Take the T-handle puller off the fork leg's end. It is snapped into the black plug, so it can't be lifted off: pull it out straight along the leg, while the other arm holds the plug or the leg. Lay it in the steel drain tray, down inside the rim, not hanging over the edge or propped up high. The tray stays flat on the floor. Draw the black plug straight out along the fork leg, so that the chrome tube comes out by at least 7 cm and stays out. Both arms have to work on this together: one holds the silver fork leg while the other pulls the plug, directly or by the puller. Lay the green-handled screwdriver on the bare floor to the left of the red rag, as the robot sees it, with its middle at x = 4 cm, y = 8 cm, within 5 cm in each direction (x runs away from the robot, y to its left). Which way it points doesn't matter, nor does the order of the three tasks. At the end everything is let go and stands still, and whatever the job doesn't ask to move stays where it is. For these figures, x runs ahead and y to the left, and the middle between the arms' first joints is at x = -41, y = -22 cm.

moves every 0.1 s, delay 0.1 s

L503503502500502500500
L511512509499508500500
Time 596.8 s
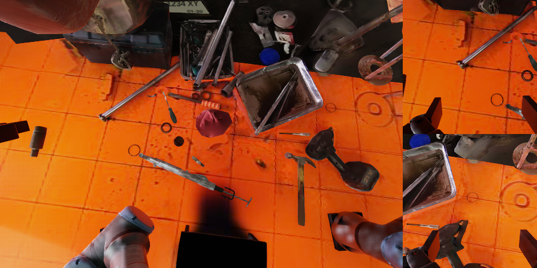C577 R666585288498588548600499507087 L400585270498588548600499505088

L524526519499518499500
L539541527499527499500
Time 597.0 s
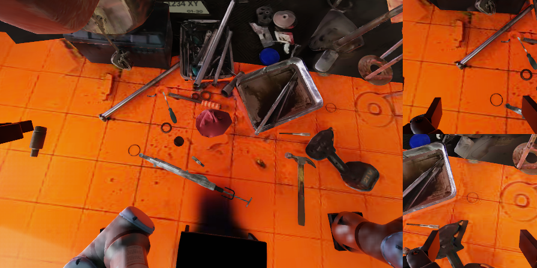C577 R666585288498588548600499507087 L402588272501588547600499500088

L555554530499535498500
L572565528499542498500
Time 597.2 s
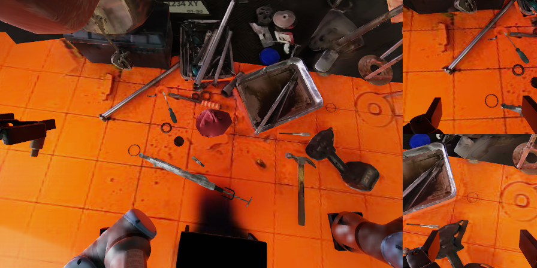C577 R666585288498588548600499507087 L409595277510588546598499482088

L588574521499547497500
L601580509500551497500
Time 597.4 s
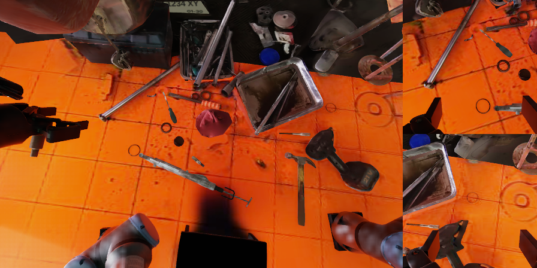C577 R666585288498588548600499507087 L422607282523588541590497456088

L611583493501552496500
L616584475502553495500
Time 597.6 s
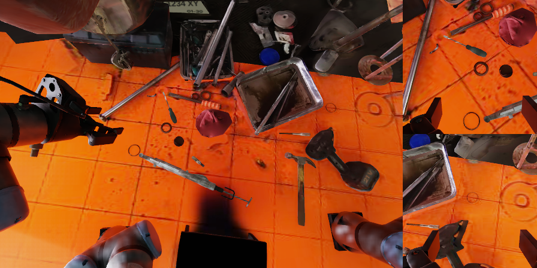C577 R666585288498588548600499507087 L441622284536588532572496430088

L615582457503552493500
L608576441503550492500
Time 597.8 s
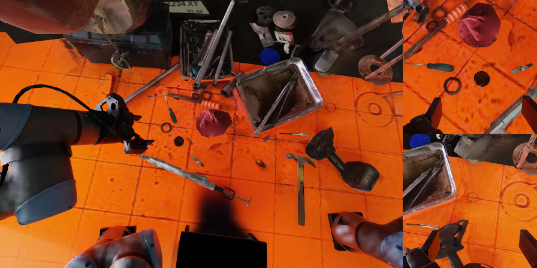C577 R666585288498588548600499507087 L462637279547586519545495411088

L597570429503547492500
L583561422503542492500
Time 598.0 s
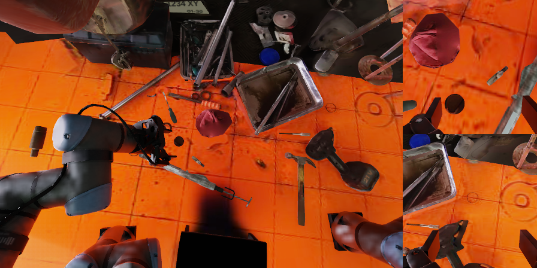C577 R666585288498588548600499507087 L481650269555583504515495401088

L566551422502537492500
L550540429501530493500
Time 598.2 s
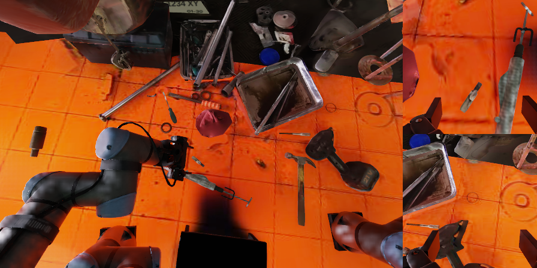C577 R666585288498588548600499507087 L496661255559581491489497401088

L535529444501522494500
L520517464501513496500
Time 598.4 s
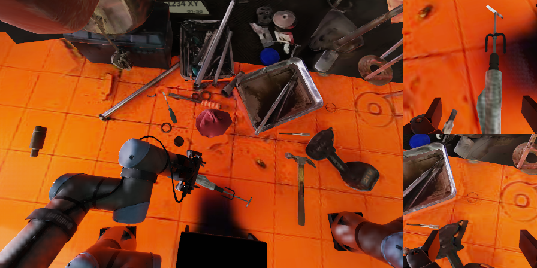C577 R666585288498588548600499507087 L504668243559578481471499404088

L509507484500506498500
L502502496
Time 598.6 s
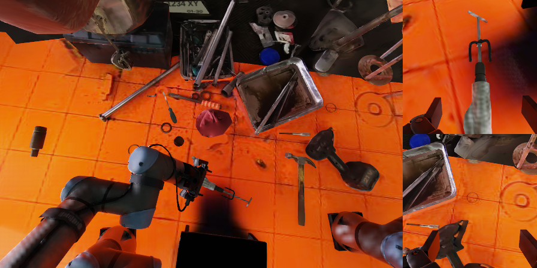C577 R666585288498588548600499507087 L508671237560577477464500407088

hold
hold
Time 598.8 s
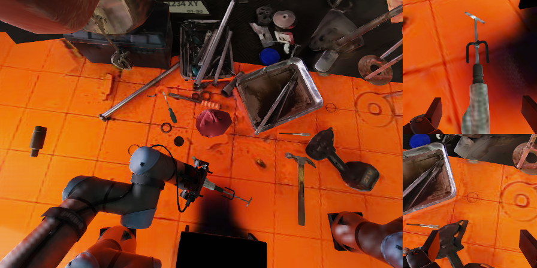C577 R666585288498588548600499507087 L508671236560577476463500407088

hold
R495502502500499500500
R481509507498496500500
R460520515496491500500
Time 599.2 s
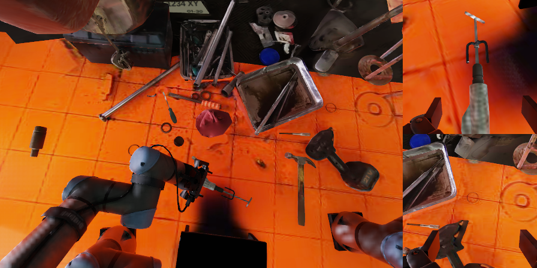C577 R665585288497588548600499508087 L508671236560577476463500407088

R436533519494487500500
R415543518492482500500
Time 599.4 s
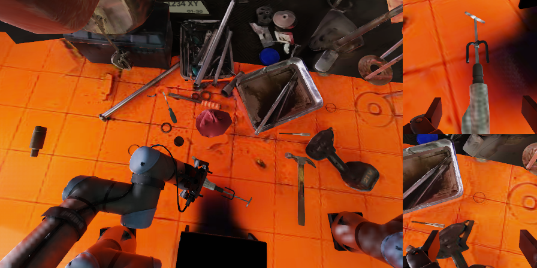C577 R658589291495589546599499514087 L508671236560577476463500407088

R397553511491479499500
R384561500489476498500
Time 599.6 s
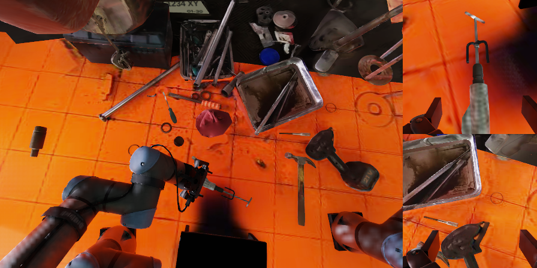C577 R642597293490591540597500525087 L508671236560577476463500407088

R375568483489475496500
R372573464489474495500
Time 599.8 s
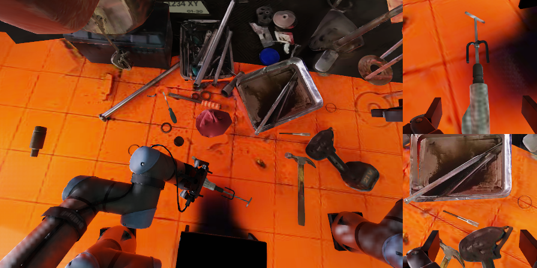C577 R620608293486594532592500540087 L508671236560577476463500407088

R375578445489473494500
R422551459493482496500
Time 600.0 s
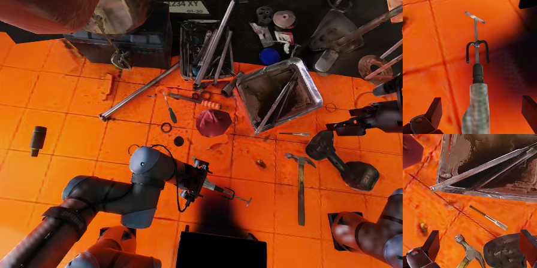C577 R597621286484596523584501554087 L508671236560577476463500407088

R430551449493482495500
R431556435494481494500
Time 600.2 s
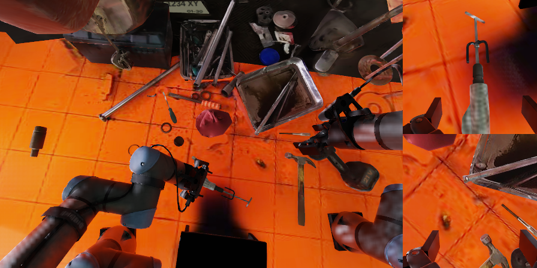C577 R583631277485597517577501564087 L508671236560577476463500407088

R414577405491474491500
R433572403493476491500
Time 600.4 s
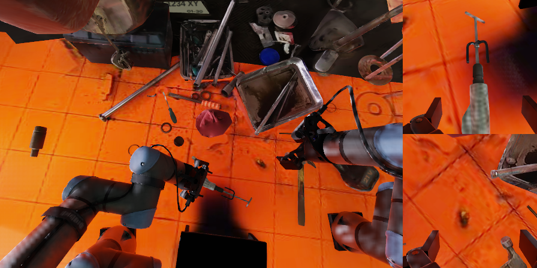C577 R569643264487599510568501574087 L508671236560577476463500407088

R451565406494478491500
R466557414496481492500
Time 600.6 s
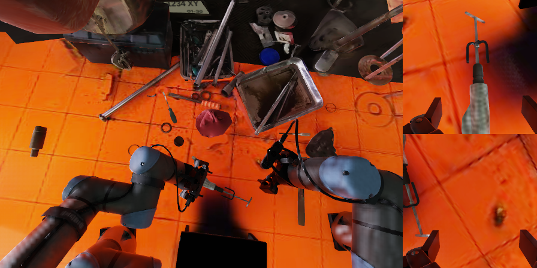C577 R557655246492600504556501583087 L508671236560577476463500407088

R479546428497484493500
R488534446498488495500
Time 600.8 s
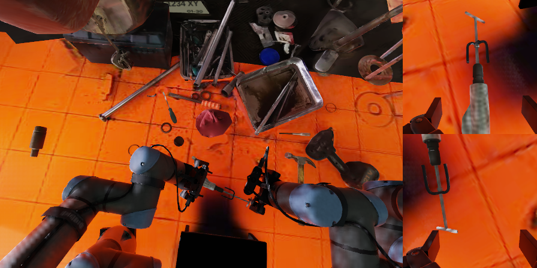C577 R552665231496600501546500589087 L508671236560577476463500407088

R495521466499493497500
R498510485499497499500
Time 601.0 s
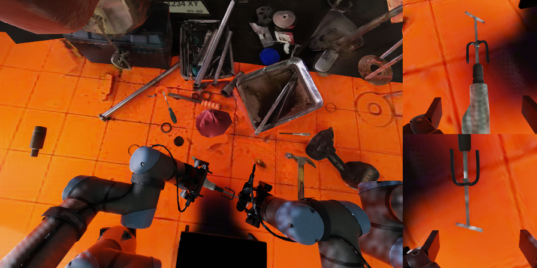C577 R550671222499600500539500592087 L508671236560577476463500407088

R500503496
hold
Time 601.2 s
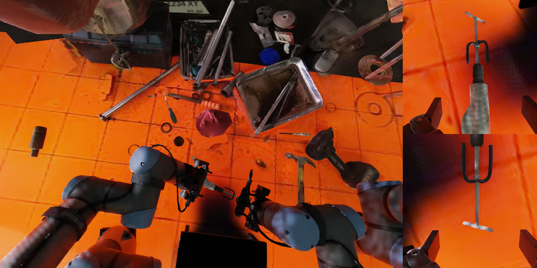C577 R550672219500600500538500593087 L508671236560577476463500407088

hold
hold
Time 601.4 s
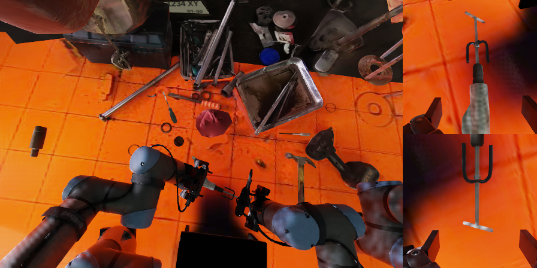C577 R550672219500600500538501593087 L508671236560577476463500407088

R499506501500500499460 L502503499500500500462
R498512501500500499460 L503507498500500500462
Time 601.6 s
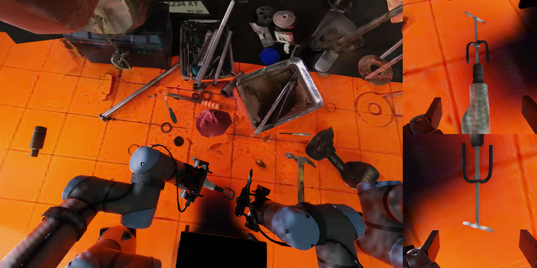C577 R550673219500600500538501593086 L508671237560577476463500407087

R496516502500500500460 L505510497500500500463
R495516502501500500461 L505510496500500500479
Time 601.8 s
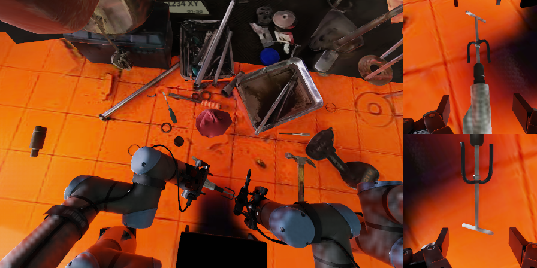C577 R549675219500600500538500593061 L509672237560577476463500407064

R496516503501500500477 L506510496500500500494
R496517502501500500486 L505510495
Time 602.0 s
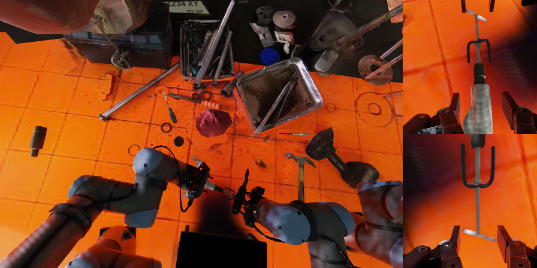C577 R549678220500600500538500593036 L510674236559577476463500407050

R496516502 L505510495
R498512502 L503507496
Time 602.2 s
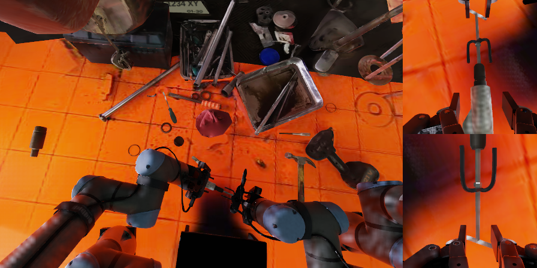C577 R548681220500600500538500593029 L511676236559577477463501407050

R499507502 L505509496
R499504501 L506512496
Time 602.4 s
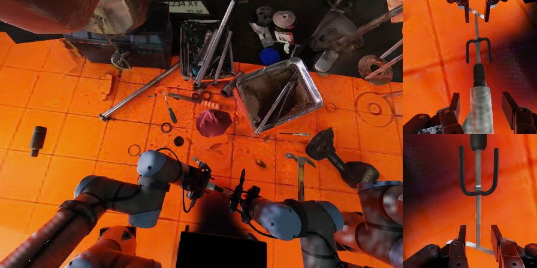C577 R547683220500600500538500593029 L511677235559577477463501407050

R499505501 L507515495
R499505501 L506513495
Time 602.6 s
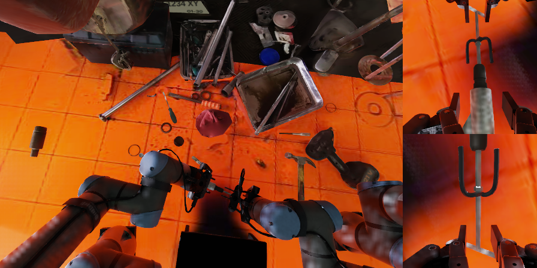C577 R547683220500600500538500593029 L512679235559577477463501407050

R499505501 L506512495
R499504501 L505509496
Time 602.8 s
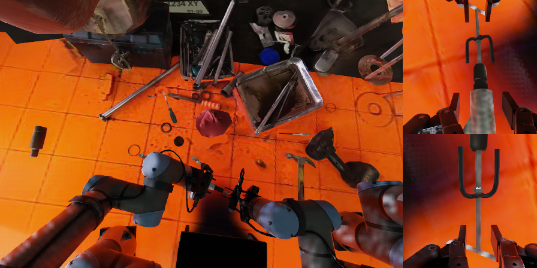C577 R547684220500600500538500593029 L513682234559577477463501407050

R499503501 L504509496
R499503501 L504508496
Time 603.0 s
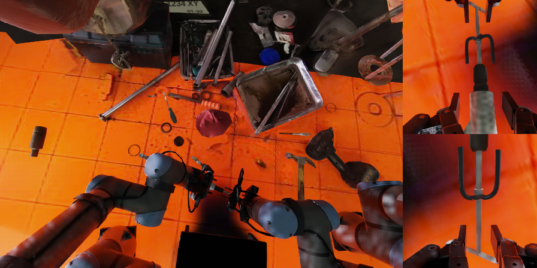C577 R547685221500600500538500593029 L514683234559577477463501407050

R499502501 L504508496
R500501501 L503505497
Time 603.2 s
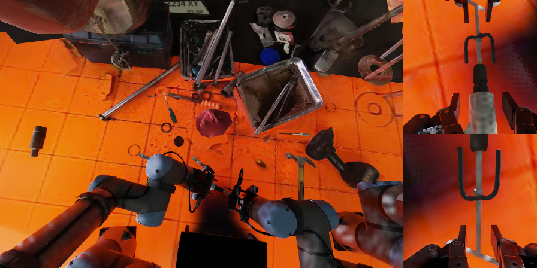C577 R547686221500600500538500593029 L515685234559577477463501407050

R500500500 L502504497
R500500500500500499470 L501503498499501500460
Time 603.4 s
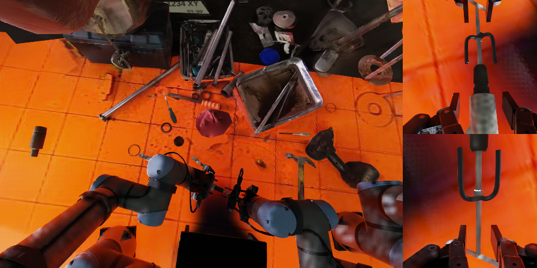C577 R547686221500600500538500593029 L516686234559577477463501407050

R500500500500500499470 L501502498499501500460
R500500500500500500472 L500500499500500500460
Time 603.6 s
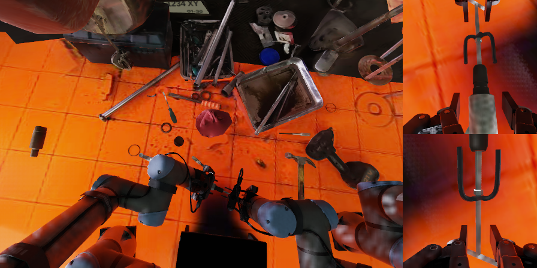C577 R547686221500600500538499593019 L516686233559577476462500407042

R500500500500500500489 L500500499500500500466
R499500500500500500492 L500500499500500500470
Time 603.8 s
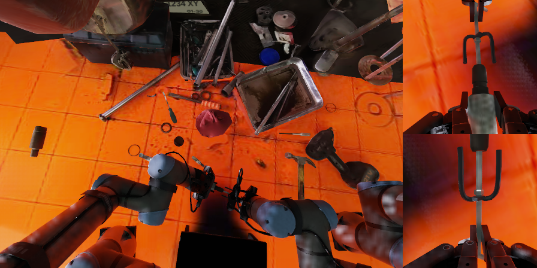C577 R547686221500600500538499593007 L516686233559577476462500407031

R500500500500500500492 L500500499500500500470
R500500500500500500492 L500500499500500500470
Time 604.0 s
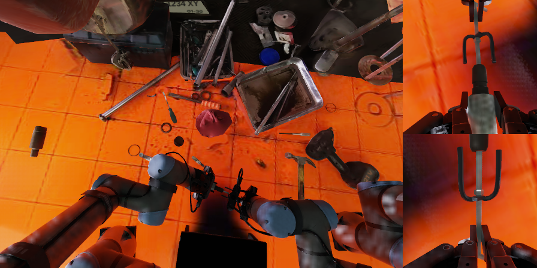C577 R547686221501600500538499593007 L516686233559577476462500407031

hold
hold
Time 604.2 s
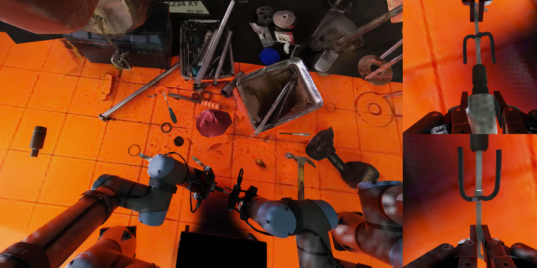C577 R547686221500600500538499593007 L516686233559577476462500407031

hold
hold
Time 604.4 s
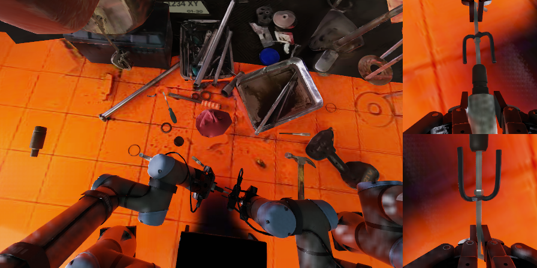C577 R547686221500600500538499593007 L516686233559577476462500407031

R499494500499500499492 L500495499499500498490
R499488500499500497492 L500491500499500497490
R499483501498500496492 L500487500498499496490
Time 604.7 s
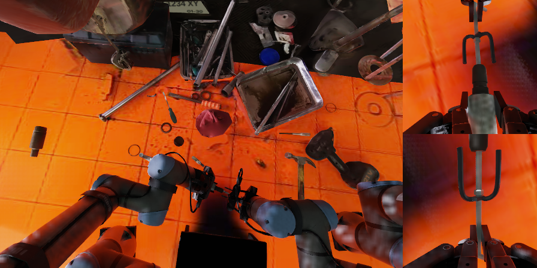C577 R547685221502600500537500593007 L516686233560576475462500408031

R499483501499500497492 L500487501499500496490
R499488501 L500490501499500497490
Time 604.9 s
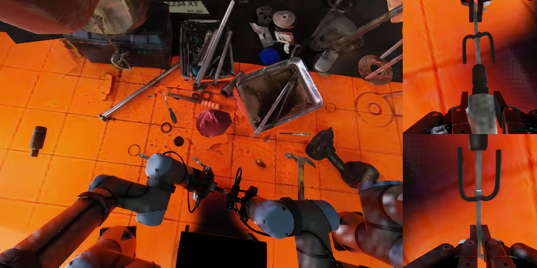C577 R547682221504600499537499593007 L516683233561575475462500407031

R499493500 L501495501
R499498501
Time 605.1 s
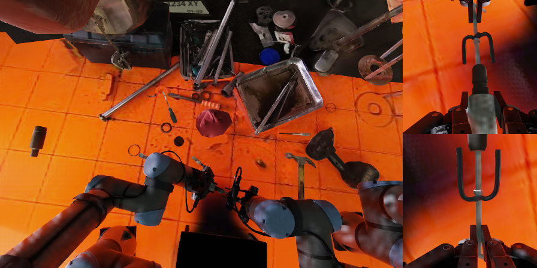C577 R547680221505600499537499593007 L515682233563573474462500408031

hold
hold
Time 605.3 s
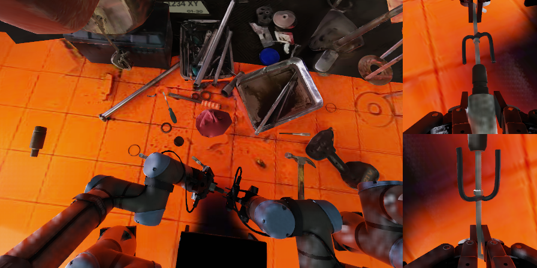C577 R547680221505600499537499593007 L516682233563573474462500407031

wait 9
R505498498
R510498495
R515498493
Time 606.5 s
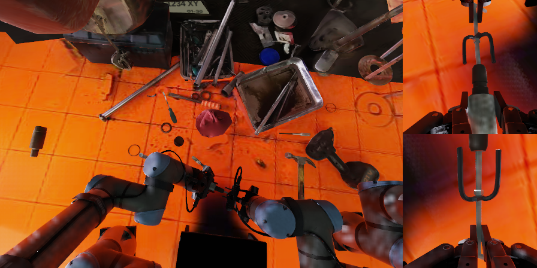C577 R547679221505600499537499593007 L516682233563573474462500407031

R516500493
R517500493
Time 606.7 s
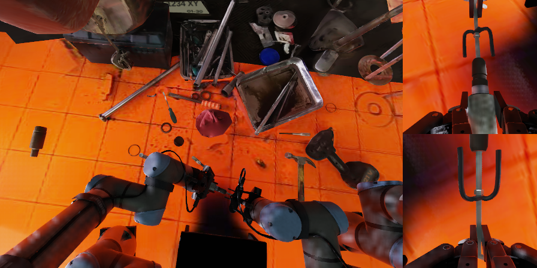C577 R550679219504600499537499593007 L516682233563573474462500407031

R517499493
R517499492
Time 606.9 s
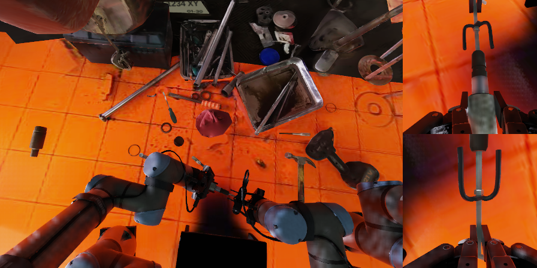C577 R552679218504600499537499593007 L516682233563573474462500407031

R513500494
R513500494
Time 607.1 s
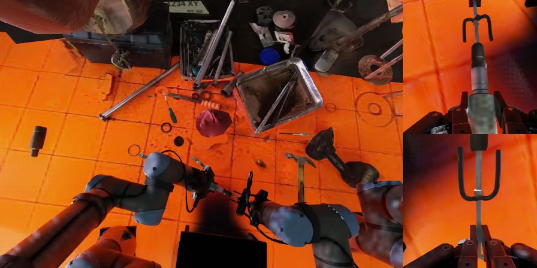C577 R555679217504600499537499593007 L516682233563573474462500407031

R514500494
R517500493
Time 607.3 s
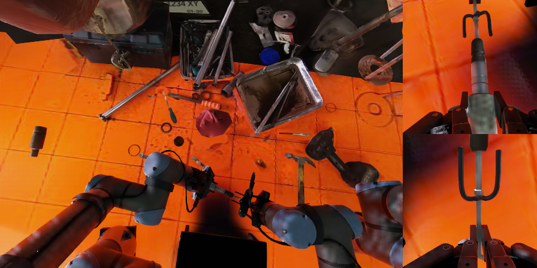C577 R557679216504600499537499593007 L516682233563573474462500408031

R517500493
R517500493
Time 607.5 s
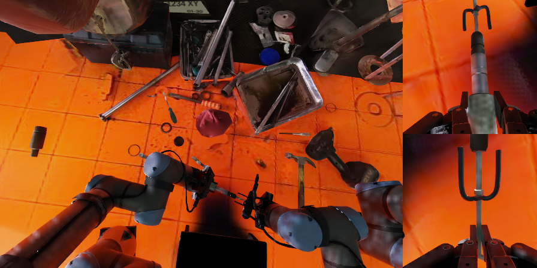C577 R560678215504600499537499593007 L516682233563573474462500408031

R517499492
R517499492
